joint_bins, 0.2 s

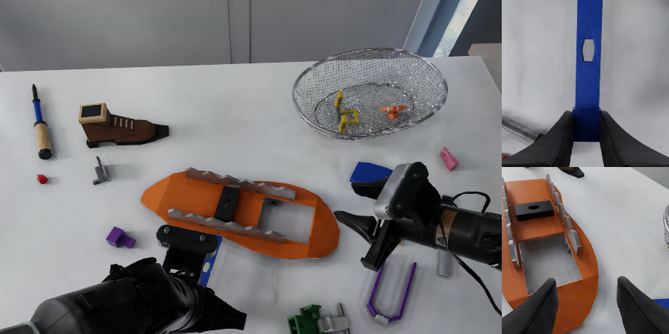R joints -3 105 -39 -74 -49 25, 374 -166 107, 56 66 -50, 80 -58 13, 47. L joints -50 101 -51 14 31 -45, 251 71 48, 27 -6 -96, -28 -96 -2, 21. Camera 83 -6 643, 56 -2 -83, -3 -100 0

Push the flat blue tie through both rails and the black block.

136 144 122 101 111 131 124 129 128 128 127 128 130 0
